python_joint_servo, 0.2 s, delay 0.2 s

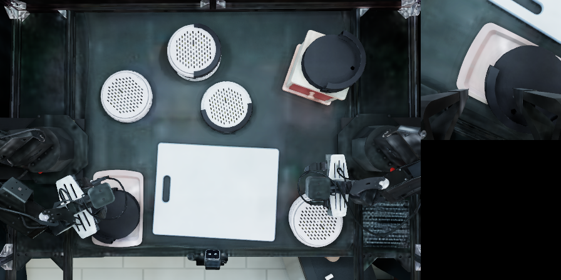R joints 38 -34 65 -26 39 58, -88 -266 73, -2 44 -90, -100 0 2, 50. L joints -48 -24 52 15 58 -83, -130 312 85, 8 -20 -98, -90 -43 1, 60. Camera 2 -5 867, 3 1 -100, 0 -100 -1
right.servo_j([0.668, -0.590, 1.137, -0.460, 0.672, 1.004])
right.gripper.move(0.050)
left.servo_j([-0.844, -0.416, 0.908, 0.261, 1.014, -1.449])
left.gripper.move(0.060)

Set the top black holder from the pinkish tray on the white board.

right.servo_j([0.671, -0.569, 1.144, -0.462, 0.673, 1.000])
left.servo_j([-0.846, -0.397, 0.903, 0.266, 1.015, -1.453])
left.gripper.move(0.061)
